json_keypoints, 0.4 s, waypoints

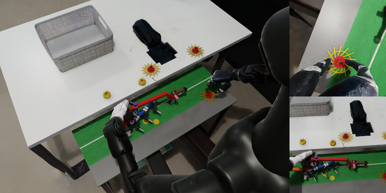R 385 -263 -47, -7 28 -96, 90 44 6, 27, tips 1 88 168, -1 134 183, -14 93 121, -32 100 124, -51 106 119. L 463 138 -30, -10 -71 -70, 99 -15 1, 19, tips -3 103 162, -4 147 168, 12 111 112, 28 109 113, 48 110 110. Camera -14 345 882, 48 -26 -84, -47 -88 0
{"right": {"points": [393.3, -296.7, 68.3, 364.0, -273.7, -48.2, 406.4, -252.8, -45.1], "thumb": [0.7, 87.9, 167.6], "index": [-1.1, 134.0, 183.3], "middle": [-13.7, 92.9, 121.0], "ring": [-32.2, 100.0, 124.0], "little": [-51.2, 106.1, 119.0]}, "left": {"points": [475.2, 222.6, 54.4, 482.7, 135.0, -29.6, 444.1, 140.7, -30.0], "thumb": [-3.5, 102.7, 161.8], "index": [-4.3, 146.7, 167.7], "middle": [12.1, 110.7, 111.9], "ring": [27.7, 108.9, 113.2], "little": [48.2, 110.0, 110.4]}}

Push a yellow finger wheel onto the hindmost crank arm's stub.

{"right": {"points": [410.5, -281.8, 32.8, 385.3, -295.7, -86.8, 432.1, -269.1, -87.6], "thumb": [0.7, 88.3, 167.5], "index": [-1.1, 133.6, 183.2]}, "left": {"points": [475.3, 222.6, 54.4, 473.3, 136.4, -29.7, 453.5, 139.3, -29.9], "thumb": [-3.5, 102.3, 161.9], "index": [-4.2, 146.0, 167.5], "middle": [12.1, 110.7, 111.8], "ring": [27.7, 108.9, 113.3]}}
